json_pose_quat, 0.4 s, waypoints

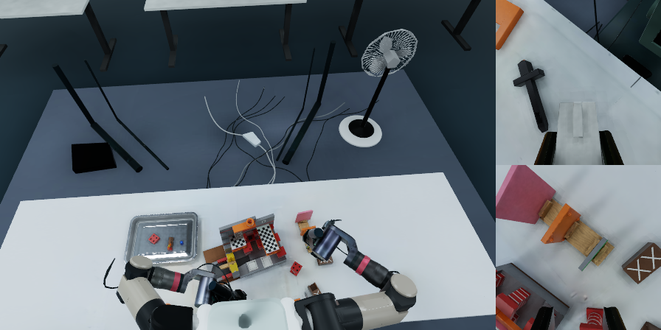R 342 -317 167, 34 0 -94, -66 -71 -24, 40. L 117 18 56, -19 -51 -84, -69 68 -26, 32. Camera -96 -14 1426, 57 -3 -82, -8 -100 -2
{"right": {"position": [0.342, -0.317, 0.167], "rotation": [0.065, -0.912, 0.373, -0.158], "gripper": 0.040}, "left": {"position": [0.117, 0.018, 0.056], "rotation": [0.185, 0.338, -0.898, 0.213], "gripper": 0.032}}

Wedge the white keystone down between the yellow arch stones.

{"right": {"gripper": 0.039}, "left": {"position": [0.118, 0.019, 0.128], "rotation": [0.184, 0.339, -0.898, 0.213], "gripper": 0.000}}
